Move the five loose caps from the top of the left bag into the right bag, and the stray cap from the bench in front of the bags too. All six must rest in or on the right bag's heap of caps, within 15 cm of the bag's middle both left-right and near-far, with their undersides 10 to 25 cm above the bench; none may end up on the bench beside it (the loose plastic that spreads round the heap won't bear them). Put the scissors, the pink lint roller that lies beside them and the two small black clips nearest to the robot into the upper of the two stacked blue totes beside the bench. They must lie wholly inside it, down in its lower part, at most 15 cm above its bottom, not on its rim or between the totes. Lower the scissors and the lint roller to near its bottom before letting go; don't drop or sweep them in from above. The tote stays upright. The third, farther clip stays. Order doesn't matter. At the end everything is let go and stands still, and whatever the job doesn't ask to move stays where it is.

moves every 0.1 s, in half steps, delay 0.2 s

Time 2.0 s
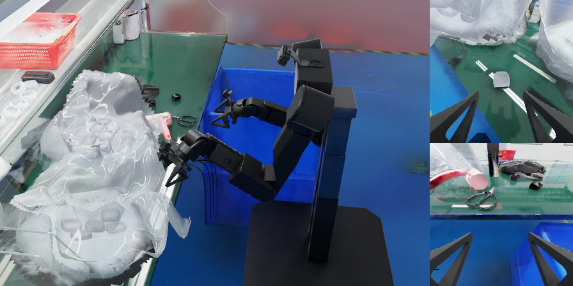C535 R495776705409539513514499599099e613782699 L450760577434555450440500580079e541781589

hold
hold
hold
hold
hold
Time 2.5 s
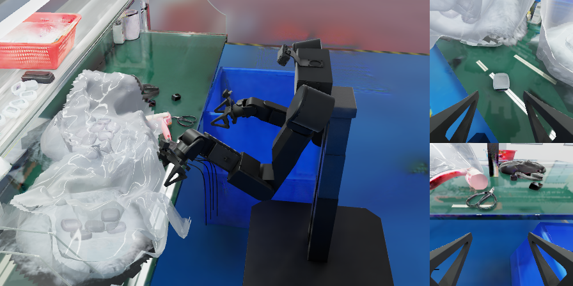C535 R495776705409539513514499599099e613782699 L449760577435556449439500579079e540781589

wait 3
L485522488
L469546478
L466560473
L466558464e490496452
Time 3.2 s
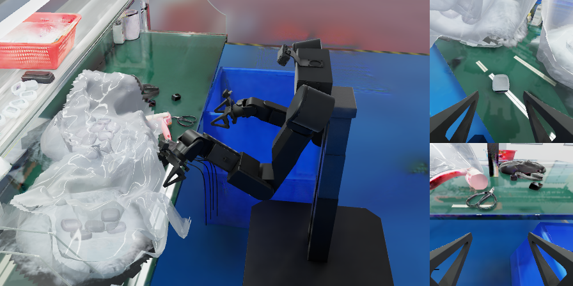C535 R495776705409539513514499599099e613782699 L448761577434555449438499579079e539780589

L463552458e485494447
L468538465493502496500
L477530486
L487514495500502500460
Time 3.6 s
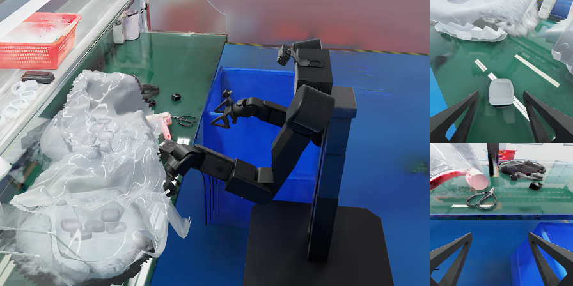C535 R495776705409539513514499599099e613782699 L441772570435556448437499578079e538780584

L495506497500500500460
L499500498500500500460
L500502498500502500460
L500500498500502500460
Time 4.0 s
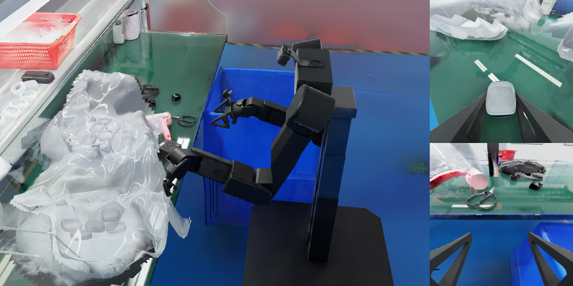C535 R495776705409539513514499599099e613782699 L439775570435556449438500578047e537780582

L500502498500502500460
L500500498500500500460
L524466519
L550434538
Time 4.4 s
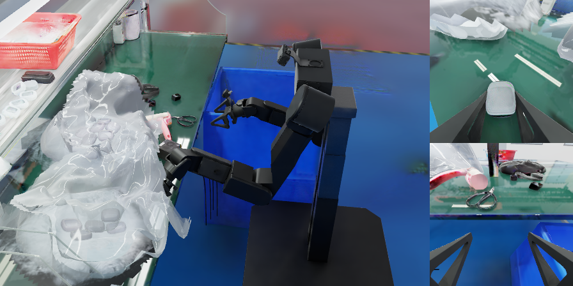C535 R495776705409539513514499599099e613782699 L439775570435556449438499579045e537780582

L555402553500510508490e511504505
L551396560501518513490e508504508
L536394544496524517490
L525400533497530520490
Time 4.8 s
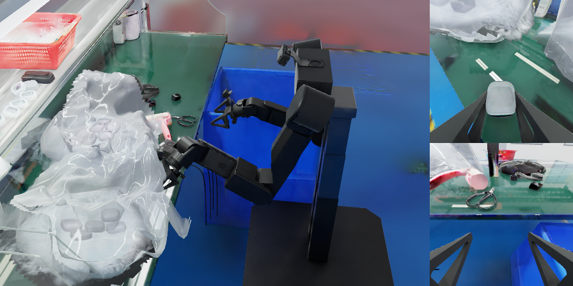C535 R495776705409539513514499599099e613782699 L446763575435557450440501580045e538780582

L515408529497536520490
L511408513493534521490e494494467
L509410513493532521490e489494477
L511412513499530520490
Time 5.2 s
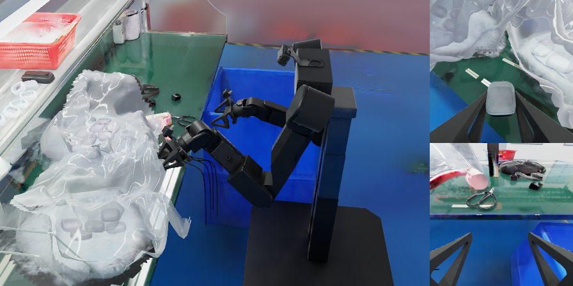C535 R495776705409539513514499599099e613782699 L450744583418547468463500593045e537779578

L510406511497530520490
L508402500495528521490
L509404504495530521490e468476463
L510408509495530519490e468474465
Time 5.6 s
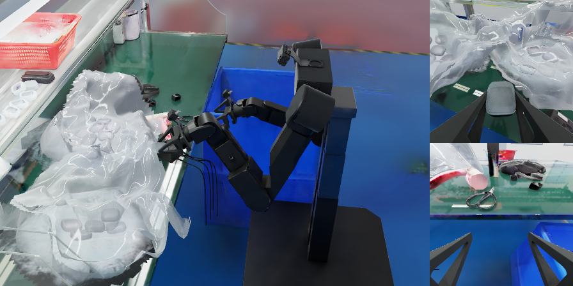C535 R495776705409539513514499599099e613782699 L450732588409540487484497599045e534777572

L510428501498520516490
L506448493497510514490
L505476495499504506490
L504488499
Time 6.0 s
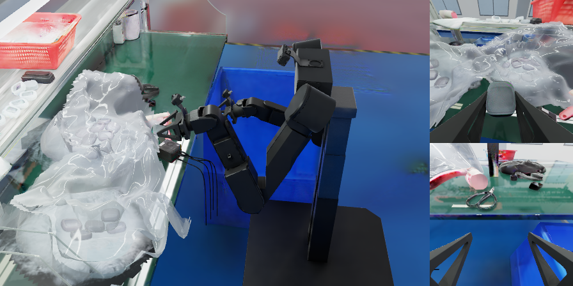C535 R495776705409539513514499599099e613782699 L451718590405530504504499600045e528772565

L503488497
L503492497
L503492497
L503492497
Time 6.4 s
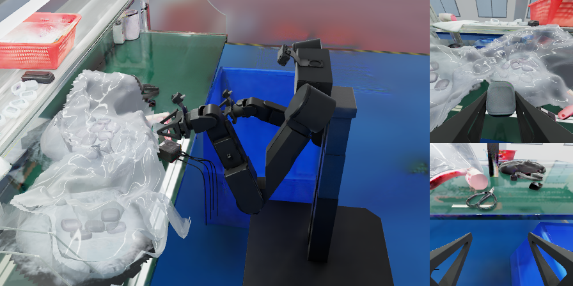C535 R495776705409539513514499599099e613782699 L451716590405529505505499600045e527772564

L503492497
L502494499
hold
hold
hold
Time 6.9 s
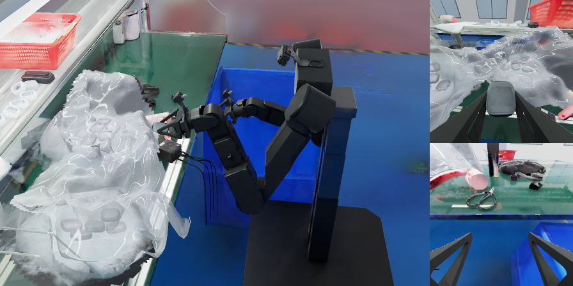C535 R495776705409539513514499599099e613782699 L452715590404528505505500600045e526771564

hold
L475502518497502497490
L452502535494506492490
L435508552493508488490
L453516538495504488490
L456520544495506488490
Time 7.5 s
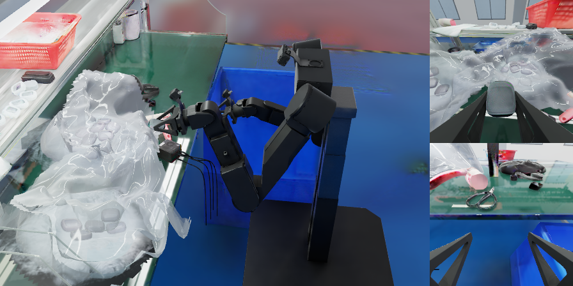C535 R495776705409539513514499599099e613782699 L447713592404529506507502600045e523769565

L448516551493508486490
L433514561491508485490
L456512544496506491490
L458520545495504488490
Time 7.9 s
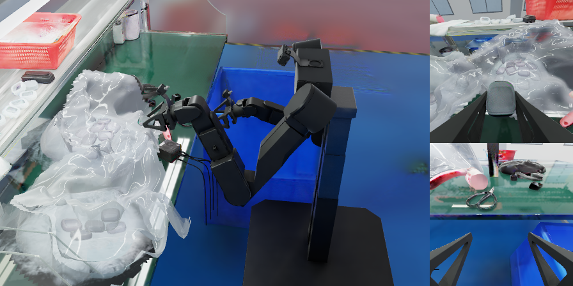C535 R495776705409539513514499599099e613782699 L438714598407535508510506599045e516765568

L448518551493506488490
L432516563491508485490
L458512545494506490490
L458520543493506488490
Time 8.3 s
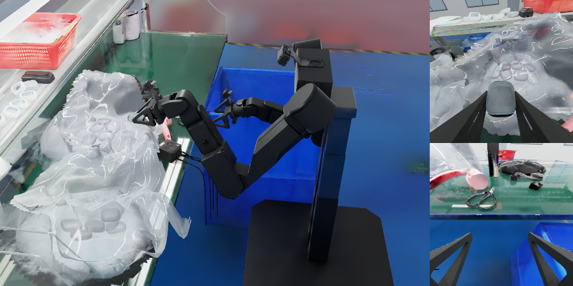C535 R495776705409539513514499599099e613782699 L429714605409541509513509599045e510760572

L449520553491508485490
L434518566491508485490
L459510549496506491490
L462522546493506488490
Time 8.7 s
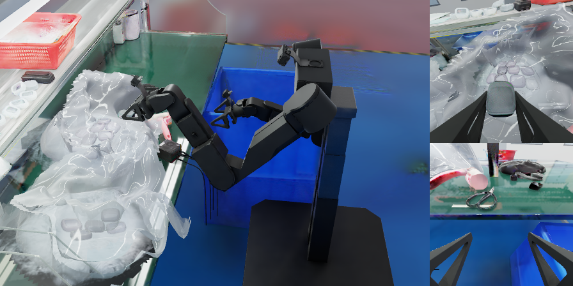C535 R495776705409539513514499599099e613782699 L418714613412547510518513598045e503753576

L452522552491508487490
L438518567491510485490
L460512552494508490490
L462526546493506488490
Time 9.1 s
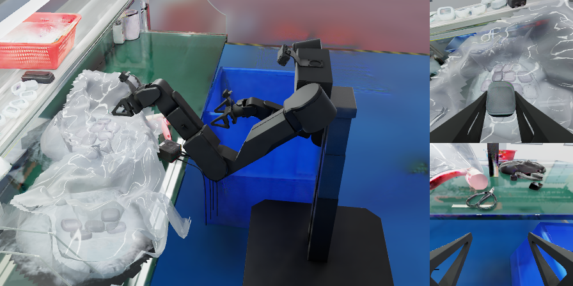C535 R495776705409539513514499599099e613782699 L411715618415551510521515597045e498747579

L452536550493506486490
L440538565492508483490
L454548560493508488490e477456525
L467574547492506490490e490480514
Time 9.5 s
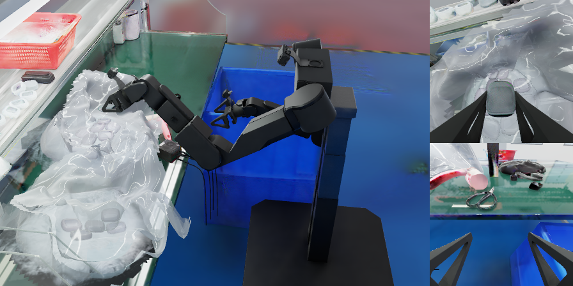C535 R495776705409539513514499599099e613782699 L401717625418556511525517595045e493739583

L474594529490502489490
L484590521495502488490
L495576521496502491490
L502552523497502495516
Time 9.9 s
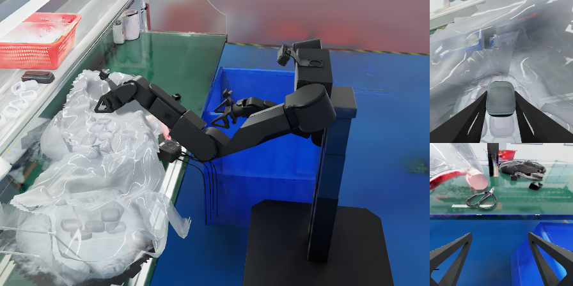C535 R495776705409539513514499599099e613782699 L394724631420558512528519594045e490733586

L507536522497502495516
L506524518499502498515
L506520516
L506520516
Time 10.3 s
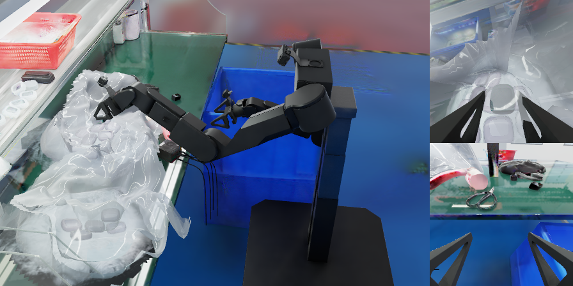C535 R495776705409539513514499599099e613782699 L393729632421560512529519594058e491734587

L506522516
L504516516
L509466506
L514416495504500501500
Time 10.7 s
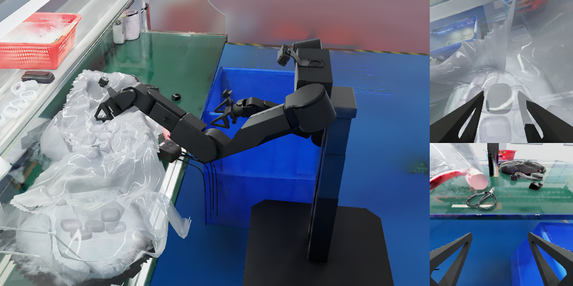C535 R495776705409539513514499599099e613782699 L394731634421560513530519594059e491735587

L517390459513502514500
L517378424521502524500
L518404381521498522500
L519430367520496518500
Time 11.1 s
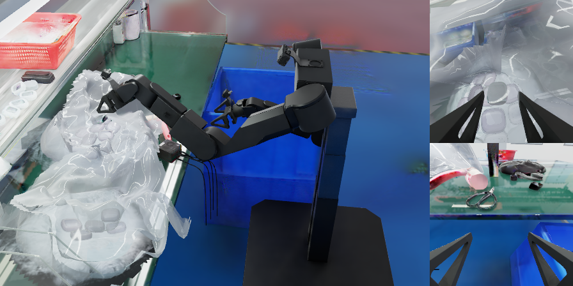C535 R495776705409539513514499599099e613782699 L397720634421559518532515593059e490734586

L525434378520498518506
L528424390522500518506
L520434412514498516500
L511454433510496511500
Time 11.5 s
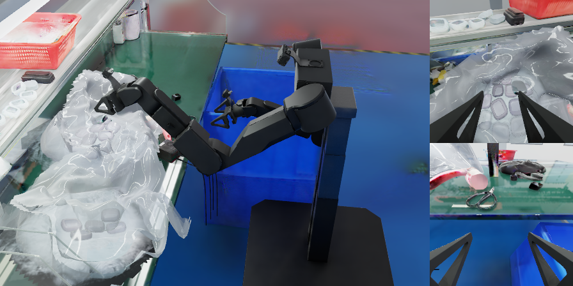C535 R495776705409539513514499599099e613782699 L402706611416546528532503595064e493738572

L507480471505498505500e505498472
L505490481e503498480
L503496486
L502496490
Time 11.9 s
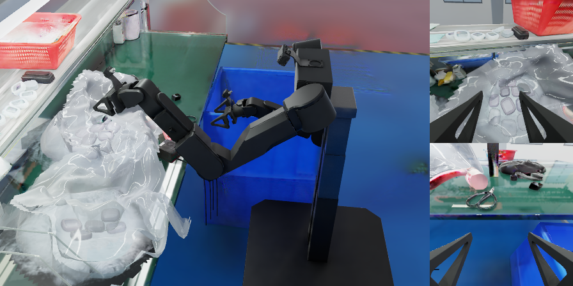C535 R495776705409539513514499599099e613782699 L403701604414542528531500595064e494738567

L502494492
L502494492
L502496492
L501498494
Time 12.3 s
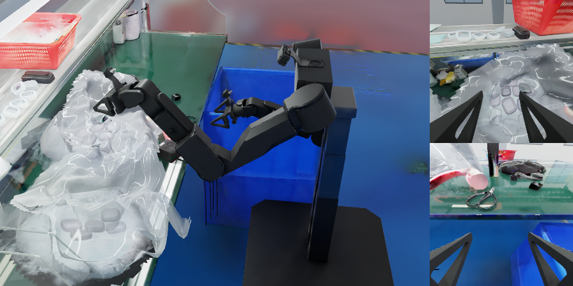C535 R495776705409539513514499599099e613782699 L403701603413541527530500595064e495738566

hold
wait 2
L507500471500494498500
L517500442500488498500
L522498423500486498500
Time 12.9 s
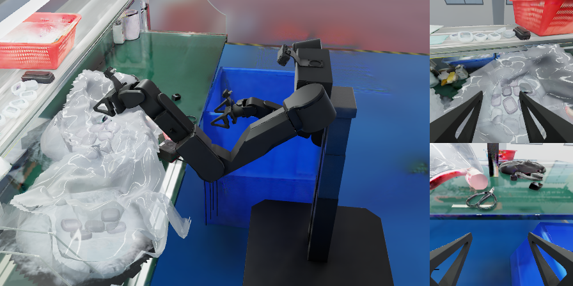C535 R495776705409539513514499599099e613782699 L403700602413541527530501595064e495738565

L521496417500484498500
L521492419500484498500
L522494423500484498500
L522496421500484498500e521500450
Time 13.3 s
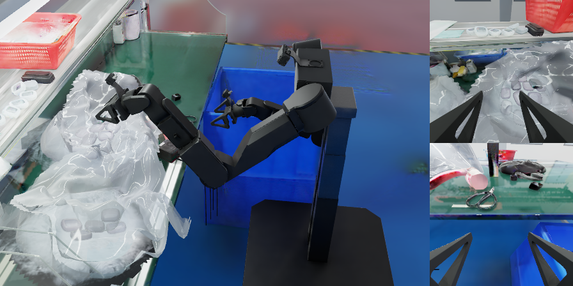C535 R495776705409539513514499599099e613782699 L408701588412544519521501598064e498740557

L523496419500484500500e523496444
L523496419498484500500
L524498432499486498500
L523498434500486498500
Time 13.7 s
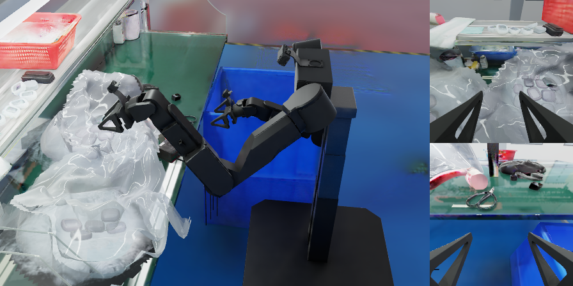C535 R495776705409539513514499599099e613782699 L412700571411545508510501600064e502740549

L522496423500484498500
L524498415500482498500e529490443
L523502419500482498500e531488442
L524506423497486497500
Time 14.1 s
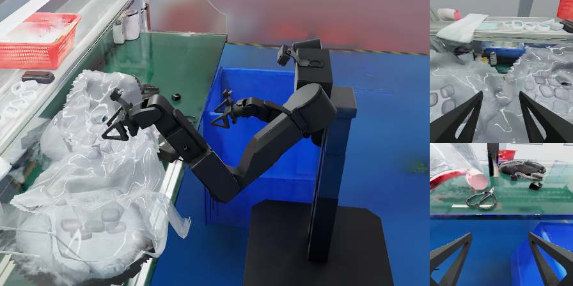C535 R495776705409539513514499599099e613782699 L415701561411546502502500600064e506740543

L521516435499488496500
L521522433500486498500
L523522425500484498500e540500455
L520532429500486498500e545502454
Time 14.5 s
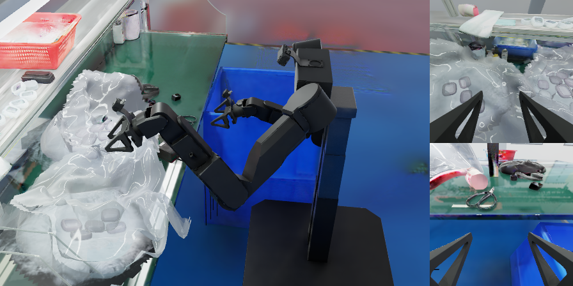C535 R495776705409539513514499599099e613782699 L420703547413548493493502600064e512739533

L519538435498486500500
L517552451501490496500
L514562462503492497500
L510564469502494500500e541522484
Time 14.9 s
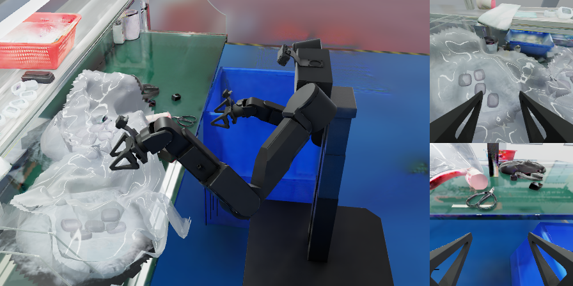C535 R495776705409539513514499599099e613782699 L423710534414549484483503599064e520740526

L509566471500494498500e541522484
L511564474499494498500
L504552484
L503548486
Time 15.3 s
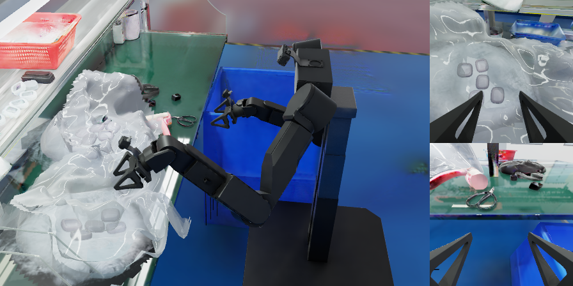C535 R495776705409539513514499599099e613782699 L425723529415550482480503598064e528745523

L501538488
L501532490502496499500
L500532494
L500528494
